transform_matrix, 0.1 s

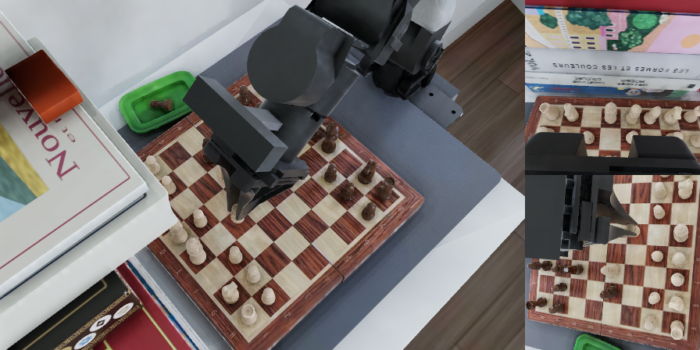R 314 29 66, 78 1 -63, 1 -100 0, 10. Camera 438 209 573, -30 -34 -89, -75 66 -1
matrix: 0.631 0.012 0.776 0.314 0.008 -1.000 0.008 0.029 0.776 0.001 -0.631 0.066; gripper: 0.010

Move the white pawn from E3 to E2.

matrix: 0.631 0.009 0.775 0.331 0.008 -1.000 0.005 0.029 0.776 0.003 -0.631 0.063; gripper: 0.004
